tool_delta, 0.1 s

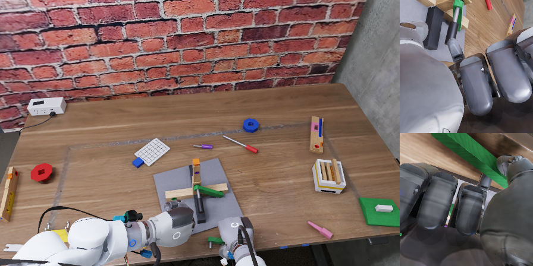R 71 856 293, 2 100 6, -19 6 -98, 9, tips -51 -156 226, -50 -172 227, -26 -147 132, -5 -150 127, 11 -158 120. L -63 724 325, -6 51 86, 99 -7 11, 30, tips -73 148 216, -72 186 217, -34 149 119, -14 153 120, 4 157 115. Camera 873, 0 76 65, 100 0 0

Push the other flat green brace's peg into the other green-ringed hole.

R501497500500500500491r500500500 L501499502500500500503t500500500i500500500m500500500l500500500
